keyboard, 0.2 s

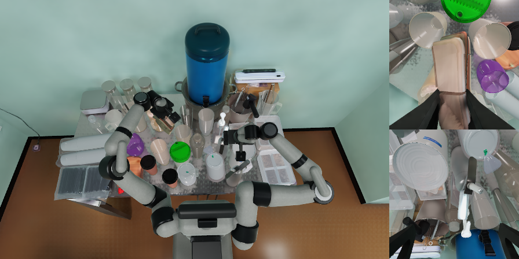R 184 941 469, -2 95 31, -100 -2 -1, 89. L -170 920 591, 1 100 2, -69 2 -73, 26. Camera 1353, -2 87 49, 100 2 0

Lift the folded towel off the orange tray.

L> d4 r1 w2 k1 j1 x11
